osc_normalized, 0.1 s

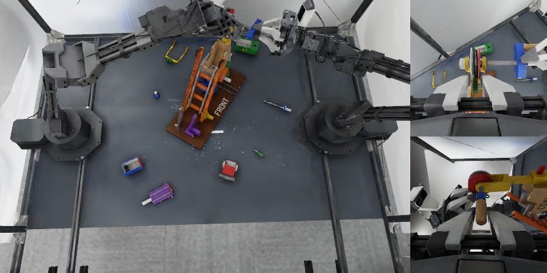R 195 -159 313, 30 95 0, 1 0 -100, 20. L 216 -62 325, 57 -33 -75, -53 -85 -3, 16. Camera -319 -13 968, 30 1 -95, -2 -100 -1

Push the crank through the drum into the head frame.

[0.000, -0.001, 0.003, 0.000, 0.000, 0.000, 1.00, 0.000, 0.000, 0.000, 0.000, 0.000, 0.000, 1.00]
